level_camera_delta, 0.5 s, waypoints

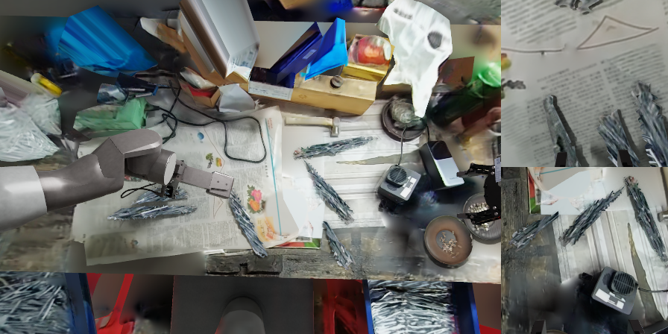R 396 673 93, -49 87 3, 13 4 99, 70. L -177 882 153, 0 100 0, -25 0 -97, 43. Camera 932, 0 98 21, 100 0 0

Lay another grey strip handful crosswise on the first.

R500500500500500500500 L437503536500465500501
